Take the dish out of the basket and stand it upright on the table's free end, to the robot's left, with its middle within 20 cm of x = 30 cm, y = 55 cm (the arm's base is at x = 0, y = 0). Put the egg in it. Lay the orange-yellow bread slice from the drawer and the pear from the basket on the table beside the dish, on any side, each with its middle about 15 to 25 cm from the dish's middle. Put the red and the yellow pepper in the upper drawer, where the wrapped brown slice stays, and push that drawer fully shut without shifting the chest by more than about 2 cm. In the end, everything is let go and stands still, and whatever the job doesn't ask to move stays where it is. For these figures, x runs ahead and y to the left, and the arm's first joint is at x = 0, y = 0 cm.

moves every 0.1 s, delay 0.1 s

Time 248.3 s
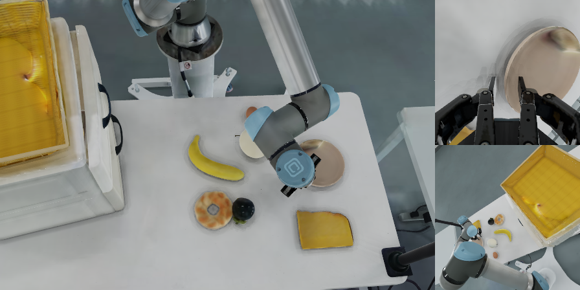C563 R569746350529591531436543436033

R491470490
R494478493
R498489497
R500498500
R501498500
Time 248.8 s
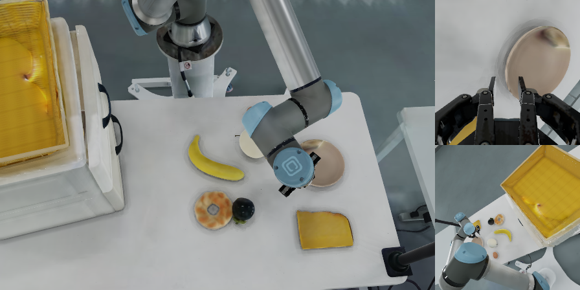C563 R566738347529590531436543436033

R500498500
R500498500
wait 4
R500499504499500501500
R498498516499502503500
R495495533498504507500
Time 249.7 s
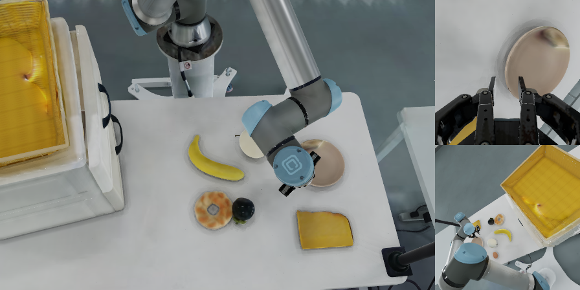C563 R566738348529591530436542436033

R489494550496506510500
R483493562494507513500
R475494569493509514500
R468496571492510514500
R461499570490511513500
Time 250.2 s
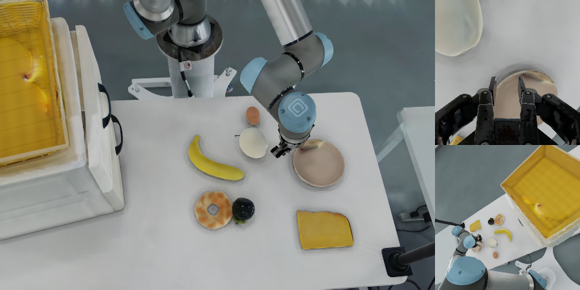C563 R558735372515597521423525441033

R457503565489511511500
R456505557489511509500
R460506546490509507500
R467506534492507505500
R479504521495504503500
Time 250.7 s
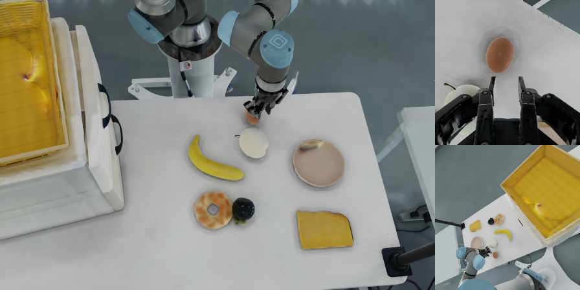C563 R540737398502600503412503452033

R490502509498502501500
R499500502
R500501500
hold
hold
R500505500500500501534
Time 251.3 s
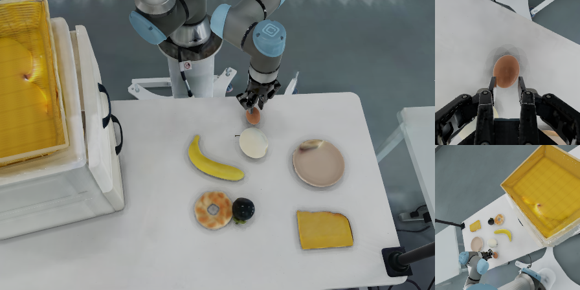C563 R536737402501600500411500454033

R500509500500500501534
R500512500500500500534
R500511501500500500521
R500510501500500500509
R499509500
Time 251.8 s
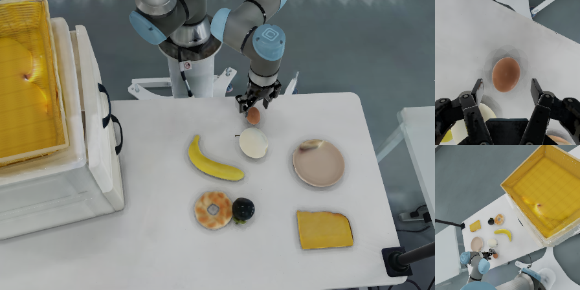C563 R536741402500600500411500454067

R499508500
R499508500
R499507500
R500506500
R499505500
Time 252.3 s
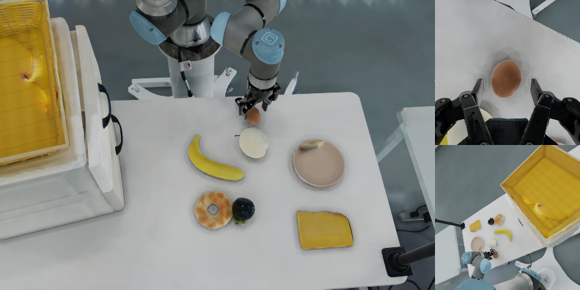C563 R536744402500600500411500454067

R499505500
R499505500
R500505500
R500504500
R499504500
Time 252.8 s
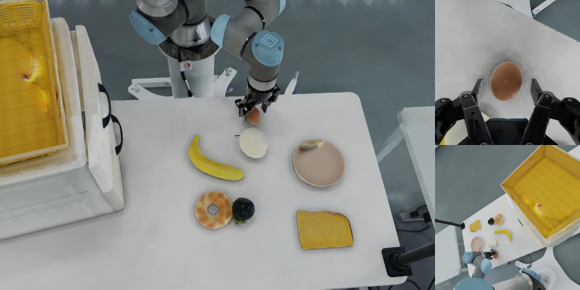C563 R536746402500600500411500454067

R499503500
R499504501
R500503500
R499504500
R500503500
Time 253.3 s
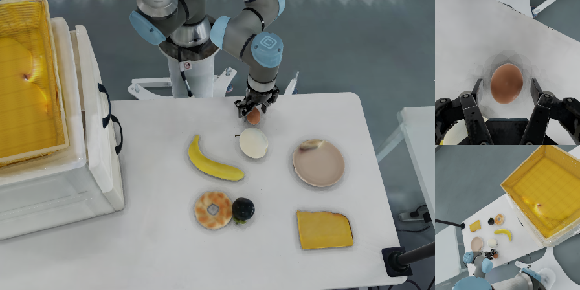C563 R536747402500600500411500454067

R500503500
R500503500
R499504500
R499503500
R499502500
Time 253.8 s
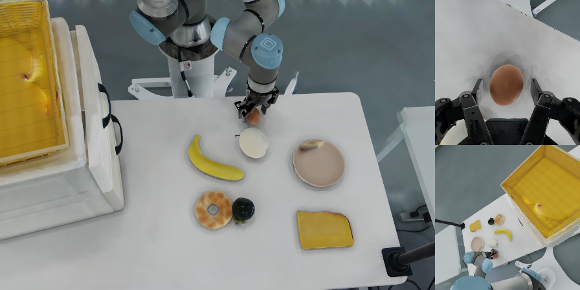C563 R536749402500600500411500454067

hold
hold
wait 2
R500500500500500500460
R500500500500500500460
R500500500500500500460
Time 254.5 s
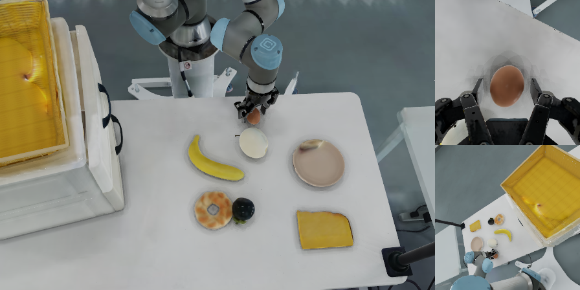C563 R536749402500600500411500454058

R500500500500500500460
R500500500500500500460
R500500500500500500460
R500500500500500500460
hold
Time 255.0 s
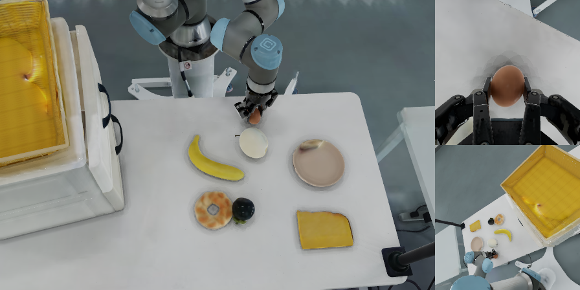C563 R536749402500600500411500454045

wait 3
R500493500
R500485500
R508468493
R516457485
R525453475
R527457472
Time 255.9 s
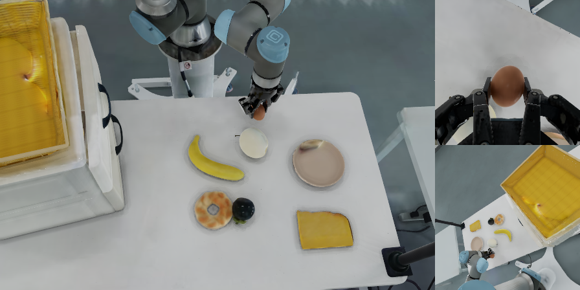C563 R539738399500600500411500454045

R530461468
R530463468
R531465466
R532466465
R521479477
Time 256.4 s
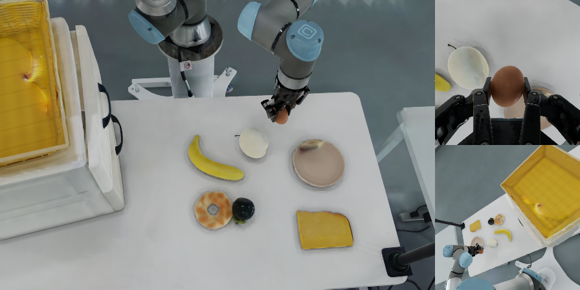C563 R552721385500600500411500454045

R509491490
hold
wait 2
R506504495500499500490
R522518483500494500490
R542539468500489500490
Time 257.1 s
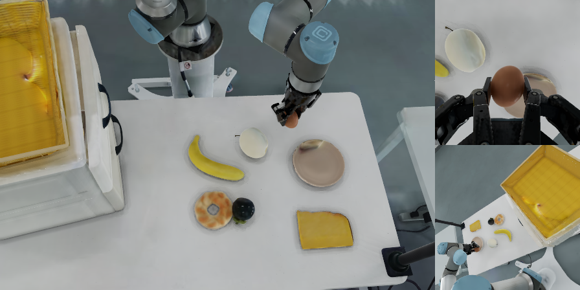C563 R557718380500600500412500453044

R555559459500484500490
R557570459500483500490
R549569465500484500490
R533551477500489500490
R516525490500495500490
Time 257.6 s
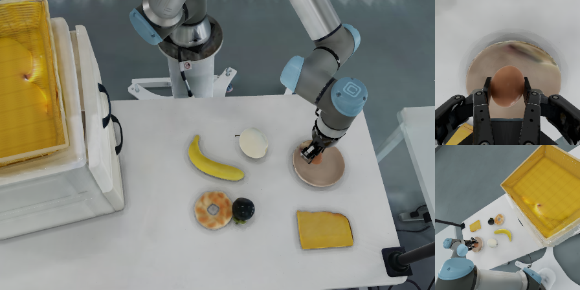C563 R578744363500600500424500435044

R505507498
hold
hold
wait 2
R501500501500500500540
R501500500500500500540
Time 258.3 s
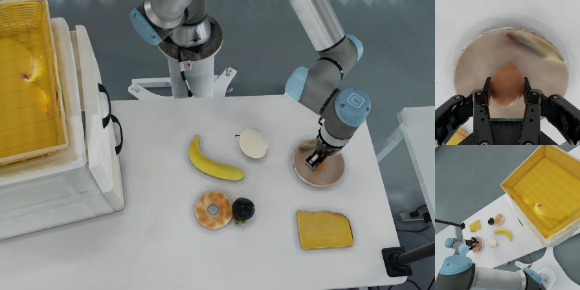C563 R581747362500600500426500433044

R500500500500500500540
R500500500500500500537
R499500500501500500525
R499500500501500500513
hold
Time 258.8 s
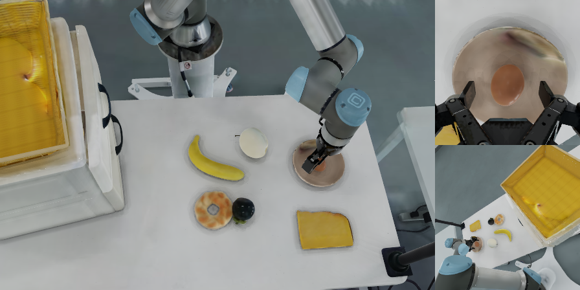C563 R581747362500600500426500433088

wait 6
R501494500
R501488500
R500480500
R501476500
R501462500
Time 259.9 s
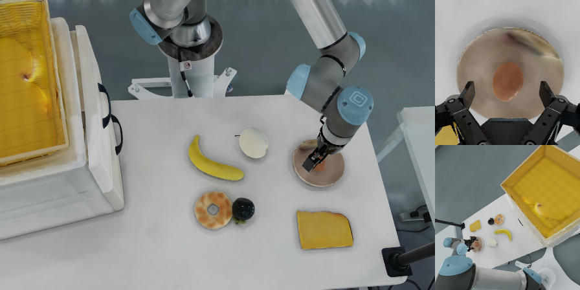C563 R581744362500600501426500433088

R501451500
R501441500
R501442500
R501447500
R500452500
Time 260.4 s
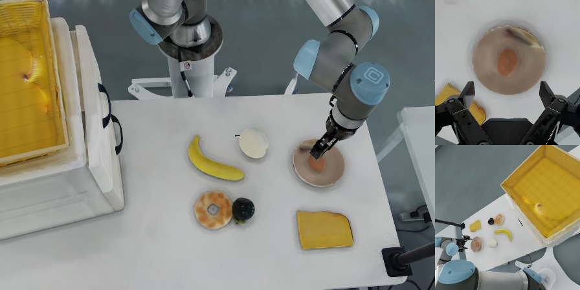C563 R581722362500600501426500433088

R500471500
R500486500
hold
hold
hold
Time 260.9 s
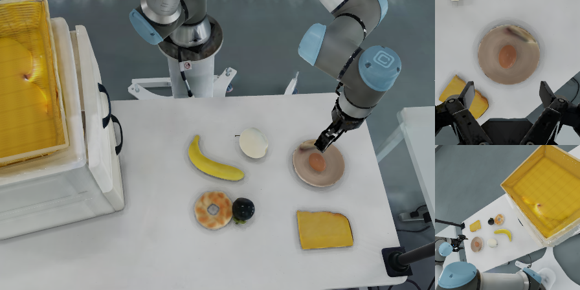C563 R581713362500600501426500433088

hold
hold
hold
hold
hold
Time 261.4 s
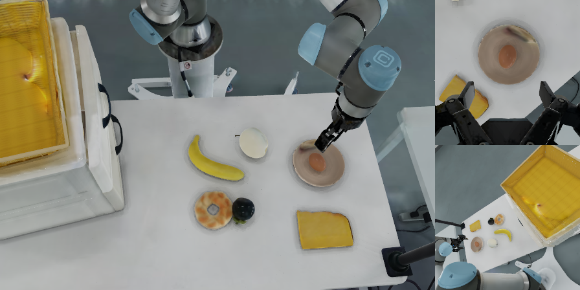C563 R581713362500600501426501433088

hold
hold
hold
hold
hold
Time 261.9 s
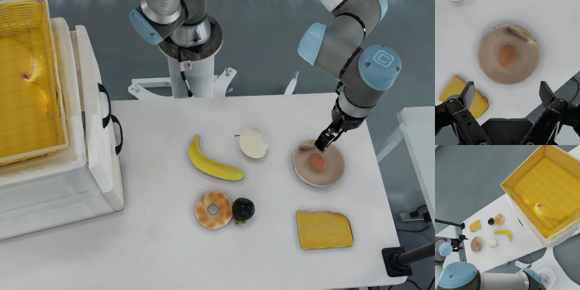C563 R581713362500600501426501433088

done
